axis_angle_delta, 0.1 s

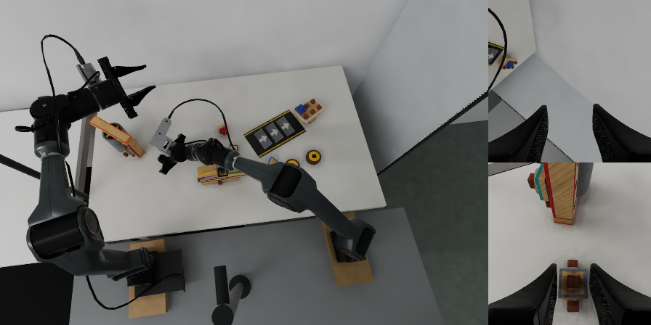R 350 251 53, 32 63 -71, 89 -45 0, 36. L 415 208 370, 57 -79 -24, 63 23 74, 48. Camera -46 -5 908, 37 -2 -93, -9 -100 -2

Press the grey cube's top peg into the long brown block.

right position: 0.0 0.0 -0.5; rotation: -0.20 0.62 -0.76 0.8; gripper: 0.0
left gripper: 4.8
